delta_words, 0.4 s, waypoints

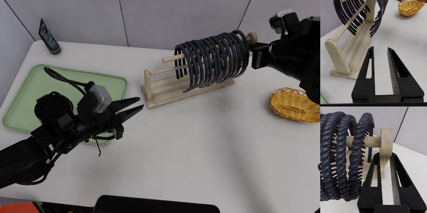R 260 442 409, -27 50 82, 95 0 32, 12. L -54 449 231, 83 21 52, 53 0 -85, 17. Camera 657, 0 89 45, 100 0 0

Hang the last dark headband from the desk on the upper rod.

R right 6 up 9 near 16 tipaway 0 open 1 L right 0 close 1
